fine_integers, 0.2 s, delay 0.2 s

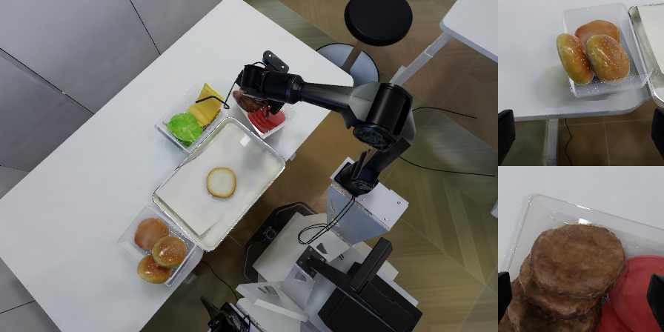R 382 -267 93, 21 -39 -90, -98 -8 -19, 100. L 94 293 156, 80 4 -60, 0 -100 -7, 100. Camera 143 42 745, 16 -17 -97, -73 -68 0
38189,-26714,9255,21178,-20310,6461,9960,9390,29318,15557,-27510,534,-13791,9960

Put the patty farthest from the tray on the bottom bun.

38921,-27723,6849,20966,-20208,6506,9960,9391,29317,15559,-27510,534,-13792,9960
